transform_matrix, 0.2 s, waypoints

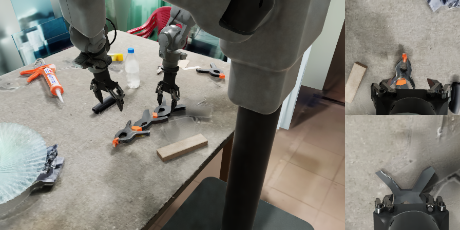R 408 -69 17, 1 16 -99, -100 5 -1, 67. L 440 205 163, 1 -18 -98, 100 5 0, 89. Camera -266 825 772, 48 -66 -58, -81 -58 0
right matrix: -0.053 -0.998 0.014 0.408 -0.985 0.055 0.164 -0.069 -0.165 -0.005 -0.986 0.017; gripper: 0.067
left matrix: -0.047 0.999 0.006 0.440 0.983 0.047 -0.177 0.205 -0.177 -0.003 -0.984 0.163; gripper: 0.089

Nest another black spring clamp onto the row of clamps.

right matrix: -0.059 -0.998 0.015 0.408 -0.983 0.060 0.171 -0.066 -0.172 -0.005 -0.985 0.017; gripper: 0.049
left matrix: -0.047 0.999 0.007 0.440 0.983 0.048 -0.177 0.205 -0.177 -0.002 -0.984 0.163
